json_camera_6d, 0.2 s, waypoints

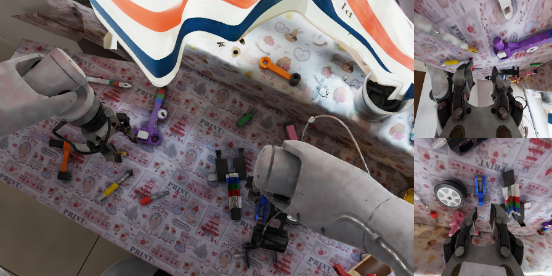R 124 116 975, -3 25 97, -98 -22 2, 28. L -179 18 995, 38 48 79, 73 -68 7, 38. Camera 1030, 0 -23 -97
{"right": {"position": [0.124, 0.116, 0.975], "rotation": [-0.215, 0.943, -0.254, -0.976, -0.217, 0.022], "gripper": 0.028}, "left": {"position": [-0.179, 0.018, 0.995], "rotation": [-0.571, -0.552, 0.608, 0.730, -0.680, 0.068], "gripper": 0.038}}

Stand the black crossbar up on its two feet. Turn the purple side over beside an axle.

{"right": {"position": [0.103, 0.117, 0.948], "rotation": [-0.141, 0.980, -0.143, -0.990, -0.143, -0.004], "gripper": 0.029}, "left": {"position": [-0.184, 0.005, 0.997], "rotation": [-0.679, -0.473, 0.562, 0.628, -0.770, 0.111], "gripper": 0.038}}
